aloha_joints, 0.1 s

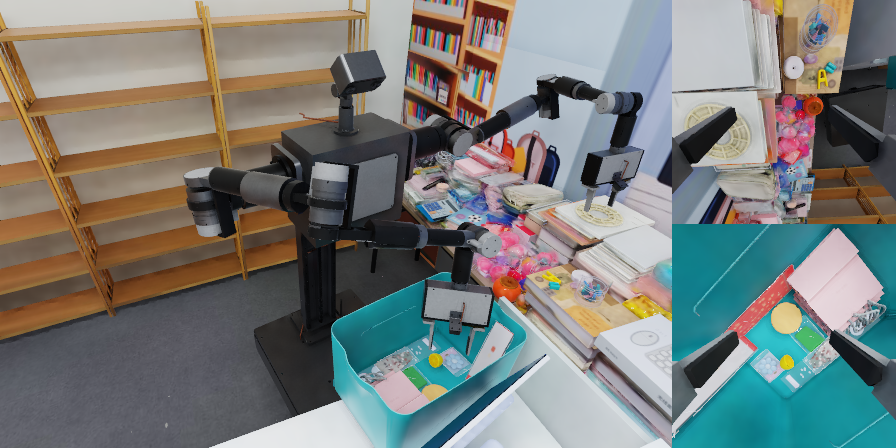R joints 11 111 -20 -61 97 83 121, 531 12 195, 22 -19 -96, -67 -74 0, 81. L joints -86 14 73 -114 -107 90 -15, 474 619 379, 9 -2 -100, -21 -98 0, 82. Torso joints 530. Base. Camera 943 -555 997, -71 42 -56, 51 86 0
[-1.495, 0.245, 1.273, -1.982, -1.861, 1.574, -0.263, 1.00, 0.200, 1.933, -0.352, -1.058, 1.696, 1.447, 2.117, 0.99, 0.530, 0.000, 0.000, 0.000]

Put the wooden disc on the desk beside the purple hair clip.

[-1.495, 0.245, 1.273, -1.982, -1.861, 1.574, -0.263, 1.00, 0.090, 1.949, -0.383, -1.029, 1.602, 1.416, 2.136, 0.99, 0.530, 0.000, 0.000, 0.000]
